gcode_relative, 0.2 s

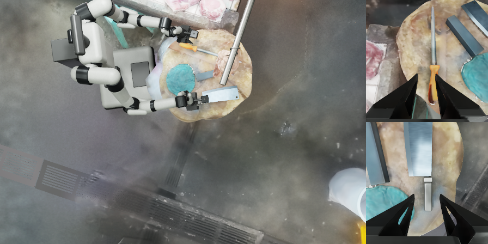R 532 -325 78, 34 1 -94, 0 -100 -1, 56. L 558 48 99, 56 -25 -79, -41 -91 0, 38. Base. Camera 500 -448 2003, -3 1 -100, 99 -13 -3

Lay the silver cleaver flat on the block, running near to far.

T1 G91 G1 X3.1 Y-0.7 Z-4.9 A-0.1 B-0.4 C0.1 S55.5
T2 G91 G1 X0.0 Y0.0 Z0.0 A0.0 B0.0 C0.0 S39.5
